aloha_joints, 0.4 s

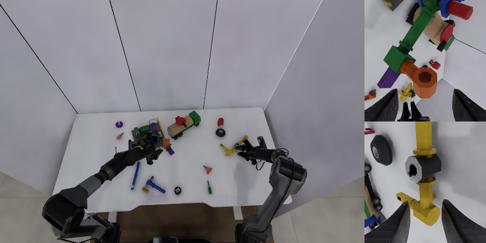R joints -23 117 -57 71 48 -34, 395 -320 56, 46 56 -69, -55 -43 -72, 32. L joints -30 81 -50 -38 13 -71, 341 88 221, 61 -50 -61, 70 -2 72, 56. Camera -105 -28 1071, 56 1 -83, 2 -100 -1
[-0.516, 1.408, -0.874, -0.660, 0.224, -1.232, 0.56, -0.410, 2.046, -0.995, 1.247, 0.834, -0.596, 0.32]

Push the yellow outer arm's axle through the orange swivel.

[-0.527, 1.485, -0.893, -0.793, 0.176, -1.084, 0.57, -0.354, 2.092, -1.008, 1.314, 0.774, -0.637, 0.31]
